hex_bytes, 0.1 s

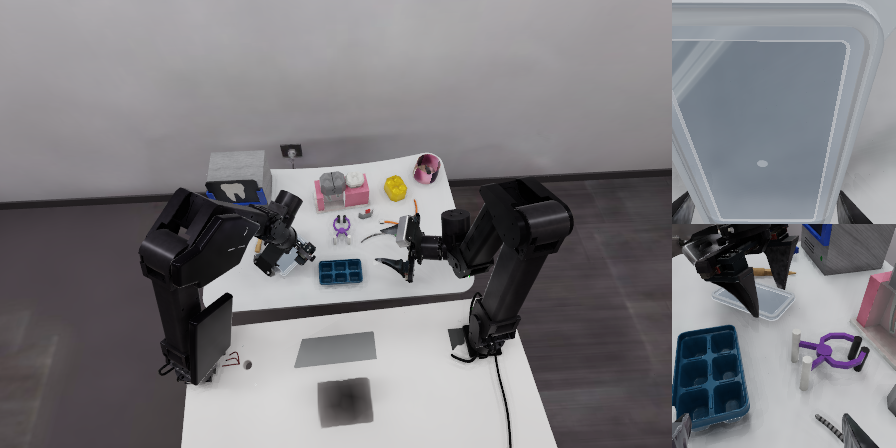R 103 835 371, -92 33 20, 21 -3 98, 75. L -121 905 406, 16 96 21, -75 -1 66, 68. Camera 931, -1 89 46, 100 2 0

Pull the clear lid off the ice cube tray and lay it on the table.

8A18E77B26ED87086423A803804821800800800AF7
